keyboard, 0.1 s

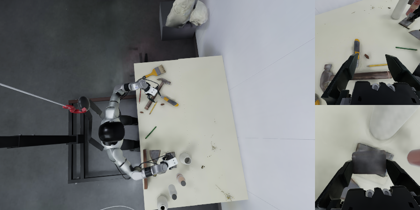R 111 1305 -182, 44 87 22, 42 1 -91, 66. L 10 1211 277, 66 58 -49, -59 -1 -81, 63. Camera 1360, 1 98 19, 100 -1 0

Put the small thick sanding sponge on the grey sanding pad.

R> a1 f4 w1 x41 L> z2
